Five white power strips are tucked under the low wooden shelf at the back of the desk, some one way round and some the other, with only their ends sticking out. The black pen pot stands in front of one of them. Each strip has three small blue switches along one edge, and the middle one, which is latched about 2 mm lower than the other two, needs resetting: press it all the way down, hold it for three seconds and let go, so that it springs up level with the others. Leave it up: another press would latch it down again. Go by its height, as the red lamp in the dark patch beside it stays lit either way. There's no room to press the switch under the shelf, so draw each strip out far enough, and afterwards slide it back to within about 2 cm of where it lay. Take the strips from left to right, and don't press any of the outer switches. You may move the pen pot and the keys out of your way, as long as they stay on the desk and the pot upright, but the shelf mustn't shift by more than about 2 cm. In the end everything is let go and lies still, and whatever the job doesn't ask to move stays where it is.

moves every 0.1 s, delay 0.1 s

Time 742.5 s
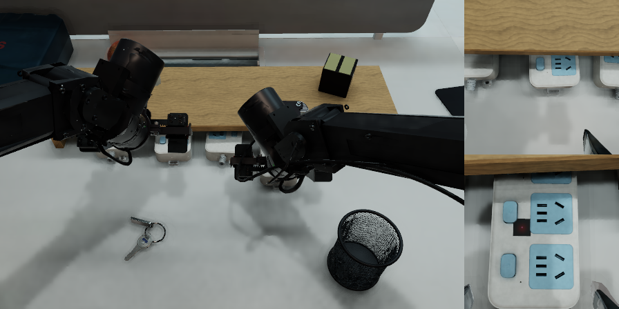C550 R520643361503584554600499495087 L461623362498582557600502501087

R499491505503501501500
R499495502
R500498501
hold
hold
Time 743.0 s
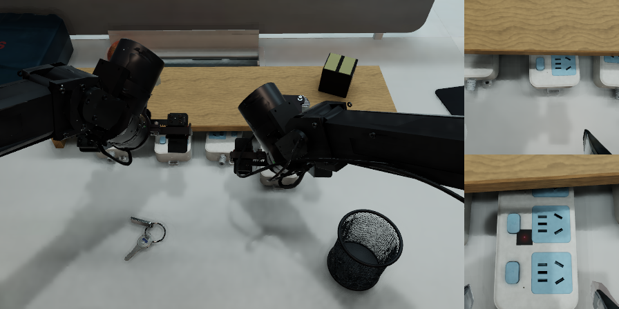C550 R520641362503583556600501494087 L461623362498582557600502501087

R501506502
R501512503
R500519504
R500523503
R500519503
R500514502
R500508501501499501475
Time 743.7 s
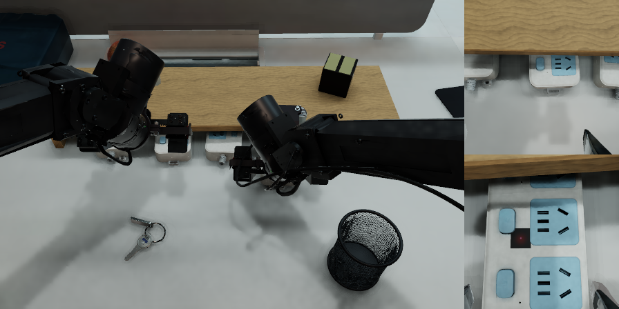C550 R520648364503583556600501494087 L461623362498582557600502501087

R500505501500499501475
R499503501500499500486
R498502500500499500493
R499502500500499500493
R500502501500499500493
R500498504
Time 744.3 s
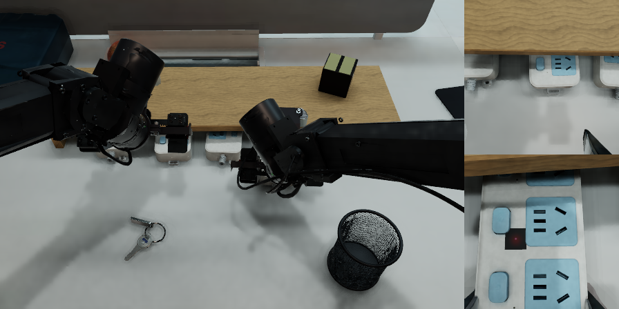C550 R520649364503582557600501494070 L461623362498582557600502501087

R500495507
R501495518
R502496529
R504497534
R504497532
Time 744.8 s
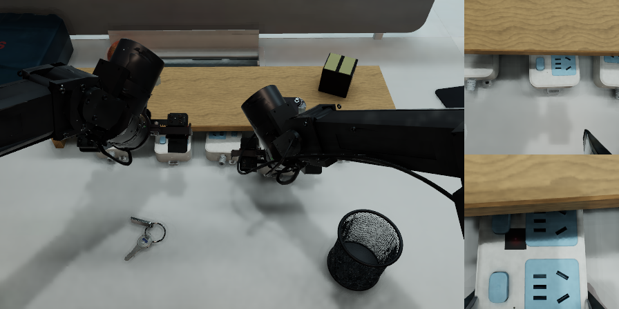C550 R521649373502583556600501494070 L461623362498582557600502501087

R502498523
R501499516
R500499508500500500519
R499499503500500500519
R500499500499500500512
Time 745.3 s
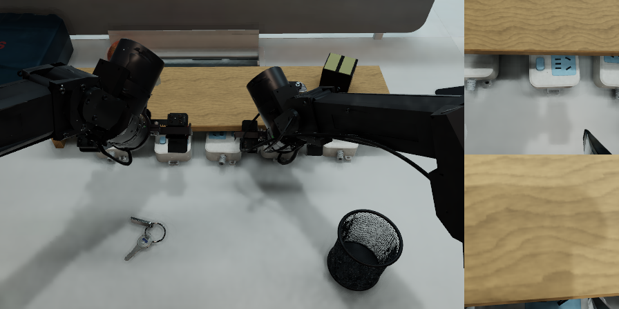C550 R522649381502582557600502494086 L461623362498582557600502501087

hold
hold
R500501498
R500500499
hold
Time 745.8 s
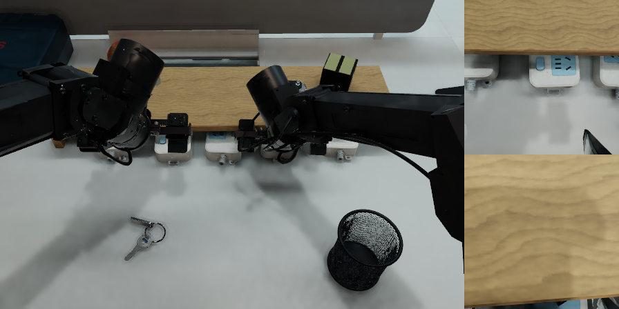C550 R522649380503583556600501494087 L461623362498582557600502501087

hold
hold
hold
R499492492
R498483486
R513474477501499500500
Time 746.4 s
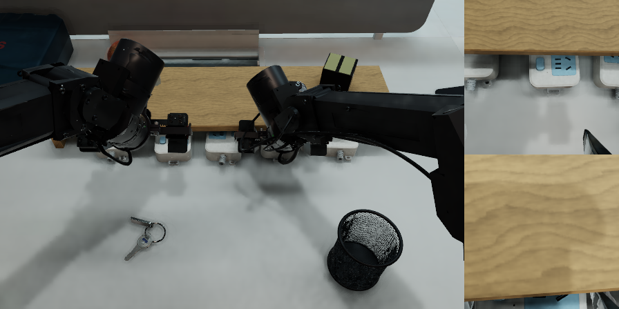C550 R521647378502583555600501495087 L461623362498582557600502501087

R527469474
R547481482501499500500
R558494491
R556501496
R546499498501497500500
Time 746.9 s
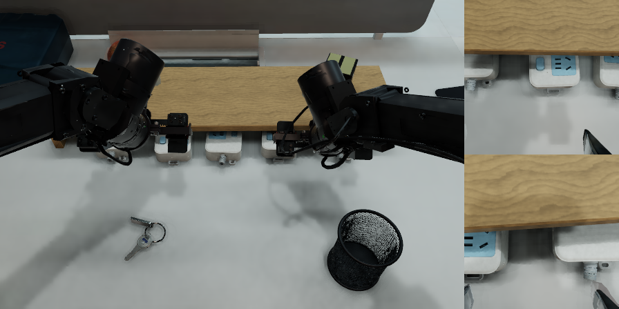C550 R544641370503584555600501493087 L461623362498582557600502501087

R529497500502496501500
R520498500502497500500
R509498500
R502497500
R499497500
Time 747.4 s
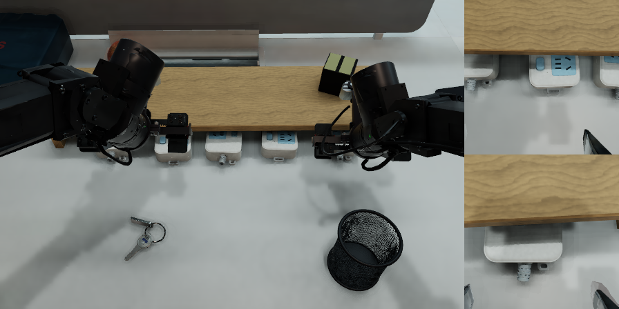C550 R553640370501583555600501496087 L461623362498582557600502501087

R499498500
R499498501
R499498501
hold
hold
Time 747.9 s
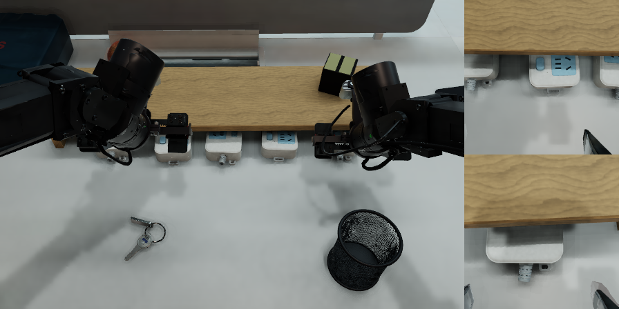C550 R553640370500583556600502497087 L461623362498582557600502501087

hold
hold
R495506506
R491512512
R493520521
R499524527
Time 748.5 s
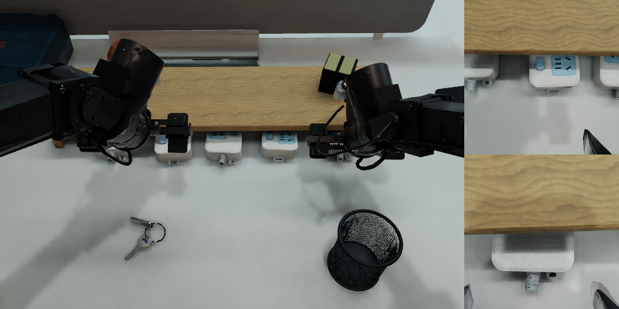C550 R550644373500583556600502498087 L461623362498582557600502501087

R502520524
R502514519
R500506511500500501475
R500502505500500501475
R500501501500500500486
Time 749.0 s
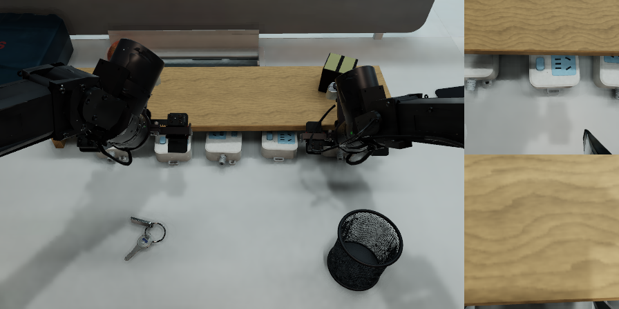C550 R551650380500583556600502497070 L461623362498582557600502501087

R500501501500500500493
R500501501500501500493
R500501501500500500493
R500501494
R500501487
R499501472
R498501460
